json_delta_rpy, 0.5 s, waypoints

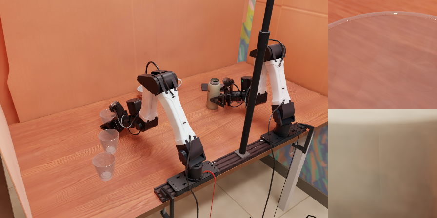R 376 -173 71, 75 65 -15, 66 -76 -2, 91. L 484 384 42, 79 54 -30, 57 -82 1, 91. Camera -588 741 782, 73 -45 -52, -53 -85 0

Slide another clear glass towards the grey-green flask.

{"right": {"position": {"x": 0.1, "y": 0.0, "z": 0.1}, "grip": 1.00}, "left": {"position": {"x": 1.5, "y": -4.2, "z": -2.6}, "rotation": {"roll": 0.8, "pitch": 1.0, "yaw": -1.5}, "grip": 0.92}}
